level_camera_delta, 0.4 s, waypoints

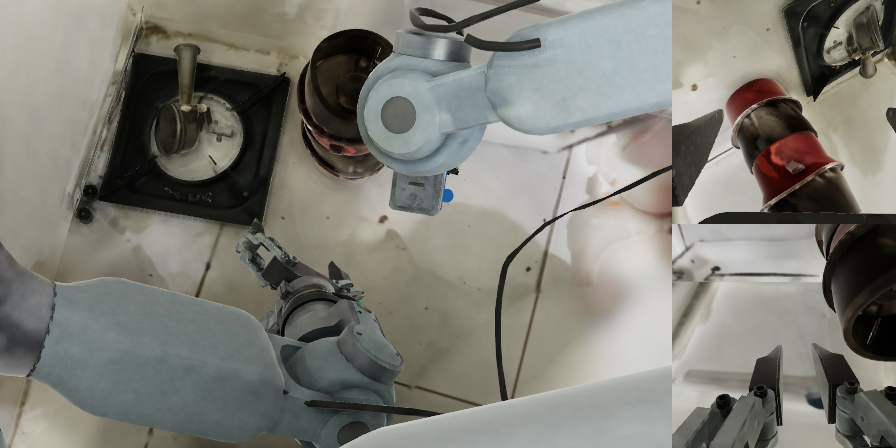R 106 939 391, 14 88 46, -98 6 17, 21. L -47 1038 243, -16 77 62, -81 -47 37, 100. Camera 1209, 0 97 25, 100 0 0

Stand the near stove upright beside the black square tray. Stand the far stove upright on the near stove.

R525498489499499500501 L500500500500500500501
